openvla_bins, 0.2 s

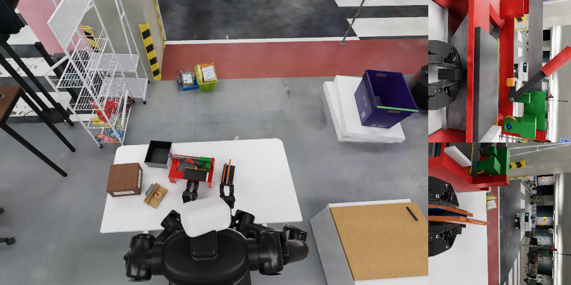R 75 240 1396, 2 -69 73, 100 1 -3, 27. L -128 234 1498, 14 -72 68, 99 11 -8, 16. Camera 1424, 0 -55 -84

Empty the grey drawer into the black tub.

125 139 102 114 100 80 185 128 128 128 128 128 128 0
